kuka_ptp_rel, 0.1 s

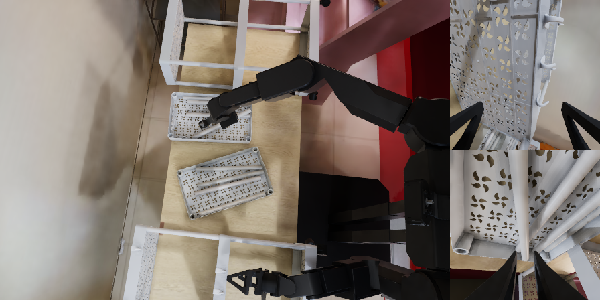R joints -72 28 114 -40 -90 13 76, 518 -343 73, -27 -25 -93, 51 -86 9, 22. L joints 3 5 8 120 78 53 -16, 441 232 191, 92 0 -38, 38 1 92, 99. Camera 494 122 1285, 3 -26 -97, -99 -11 0

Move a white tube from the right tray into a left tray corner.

R: PTP_REL {A1 0.56, A2 -0.35, A3 0.21, A4 0.90, A5 0.22, A6 0.93, A7 -0.95}
R: GRIP(22.1)
L: GRIP(99.6)
